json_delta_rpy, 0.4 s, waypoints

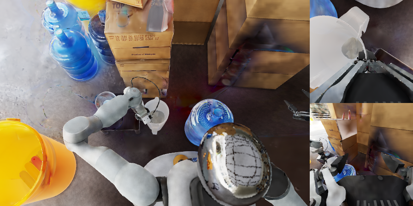R 299 -443 735, 89 38 -27, 40 -92 3, 92. L 386 186 251, -19 -19 -96, -44 89 -9, 5. Camera 33 169 1514, 35 -4 -94, -10 -99 0

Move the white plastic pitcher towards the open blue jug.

{"left": {"position": {"x": -3.7, "y": 0.2, "z": -4.8}, "rotation": {"roll": 0.0, "pitch": 0.4, "yaw": 0.0}, "grip": 0.00}}
